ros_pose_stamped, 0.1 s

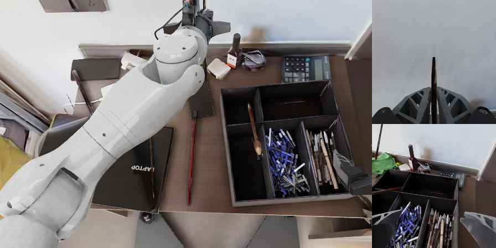R 356 -295 236, 77 24 -59, 29 -96 -1, 79. L 695 19 259, 89 -16 -43, -11 -98 14, 5. Camera 170 -3 843, 37 8 -93, 4 -100 -7
right_pose: {position: {x: 0.3560, y: -0.2951, z: 0.2358}, orientation: {x: -0.882, y: -0.127, z: -0.449, w: 0.073}}
right_gripper: {position: 0.0788}
left_pose: {position: {x: 0.6946, y: 0.0188, z: 0.2594}, orientation: {x: 0.846, y: -0.009, z: 0.525, w: 0.088}}
left_gripper: {position: 0.0046}

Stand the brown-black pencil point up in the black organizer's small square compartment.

left_pose: {position: {x: 0.6676, y: -0.0138, z: 0.2542}, orientation: {x: 0.832, y: 0.003, z: 0.547, w: 0.095}}
left_gripper: {position: 0.0000}
